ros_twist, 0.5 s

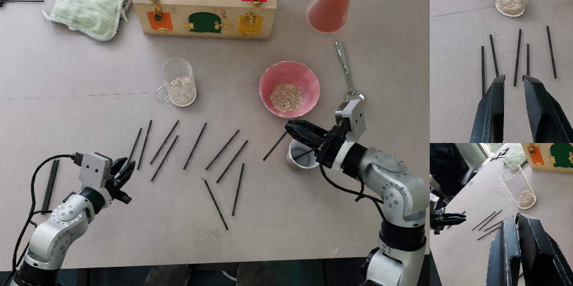R 346 -121 213, 50 83 -25, 64 -55 -54, 2. L 294 194 85, 73 -40 -56, -36 -92 18, 16. Camera 158 2 860, 23 2 -97, 4 -100 -1

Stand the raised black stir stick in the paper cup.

right_twist: {linear: {x: -0.002, y: -0.077, z: 0.002}, angular: {x: -0.14, y: -0.19, z: -0.10}}
right_gripper: {position: 0.000}
left_twist: {linear: {x: 0.016, y: 0.026, z: -0.055}, angular: {x: 0.13, y: 0.08, z: 0.07}}
left_gripper: {position: 0.017}
